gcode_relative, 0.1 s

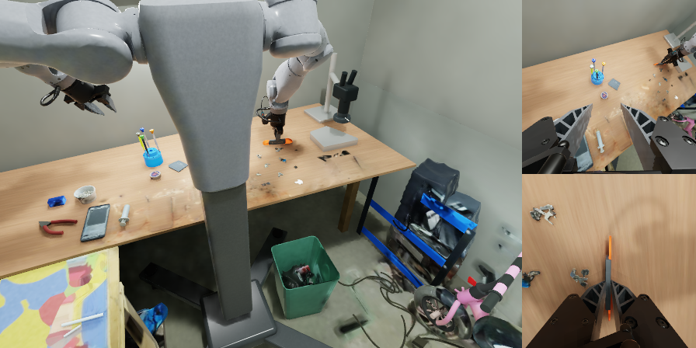R 445 -360 25, 6 -1 -100, 98 -21 6, 5. L 334 277 315, 35 -38 -85, -40 -89 23, 45. Camera -628 101 707, 75 -27 -60, -34 -94 -1

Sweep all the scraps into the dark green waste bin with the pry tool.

T1 G91 G1 X-9.9 Y2.4 Z0.5 A0.1 B1.0 C-0.1 S0.0
T2 G91 G1 X0.0 Y0.0 Z0.0 A0.0 B0.0 C0.0 S45.7
